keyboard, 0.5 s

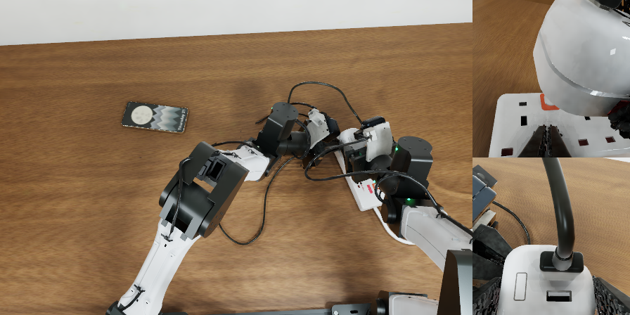R 243 801 369, -28 51 81, 94 -3 34, 56. L 221 860 388, 96 27 8, 12 -13 -98, 0. Camera 902, -3 92 39, 100 3 0

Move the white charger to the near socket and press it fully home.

R> x40
